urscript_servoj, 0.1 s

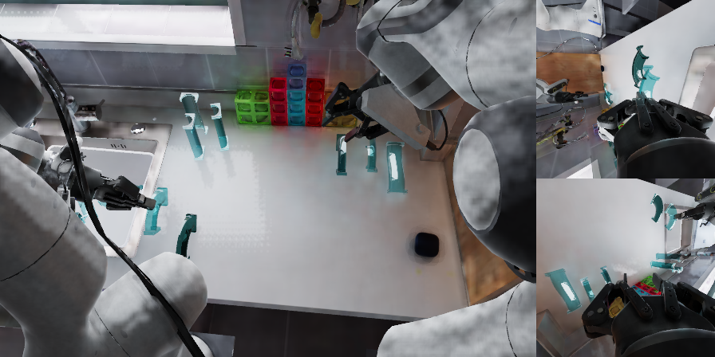R joints 4 -2 4 -139 48 131 -17, 470 -53 401, 0 57 -82, 18 81 56, 58. L joints 48 22 -1 -133 -37 101 71, 324 350 291, -1 -86 -51, 0 51 -86, 5. Camera -106 -12 1117, 53 11 -84, 10 -99 -6
servoj([0.0773, -0.0312, 0.0634, -2.4210, 0.8334, 2.2864, -0.3019]) # right
rq_move(87) # right
servoj([0.8352, 0.3770, -0.0255, -2.3276, -0.6538, 1.7578, 1.2331]) # left
rq_move(239) # left

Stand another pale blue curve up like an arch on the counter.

rq_move(86) # right
servoj([0.8367, 0.3866, -0.0263, -2.3198, -0.6551, 1.7573, 1.2385]) # left
rq_move(254) # left
